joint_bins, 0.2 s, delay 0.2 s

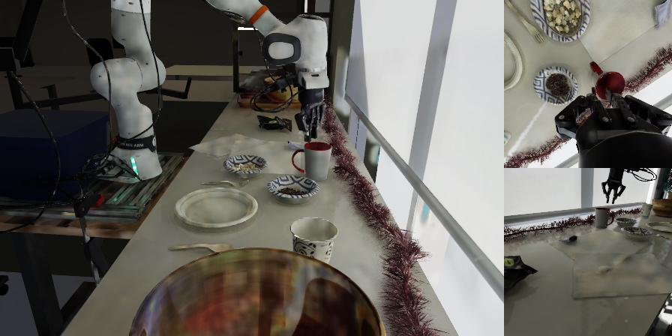R joints -28 10 22 -123 2 136 28, 577 -40 151, 7 9 -99, 57 82 11, 30. Camera 509 -1140 477, -10 92 -37, 99 10 0

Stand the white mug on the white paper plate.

128 134 128 126 125 135 129 86
